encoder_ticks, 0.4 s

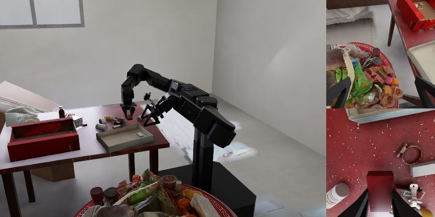R joints -110 55 114 -111 -90 37 76, 460 -238 74, 0 0 -100, 100 2 0, 33. L joints 94 -72 -66 132 85 50 -69, 511 290 256, 78 -14 -61, -17 -98 0, 99. Torso joints 204. Base. Camera 902 1556 803, -34 -88 -34, -93 36 0
794,2674,3349,784,1029,2473,2911,33,3117,1233,1302,3554,3020,2619,1259,99,204,0,0,2048

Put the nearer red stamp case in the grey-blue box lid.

783,2666,3349,784,1003,2465,2920,0,3117,1233,1302,3554,3020,2619,1259,99,204,0,0,2048
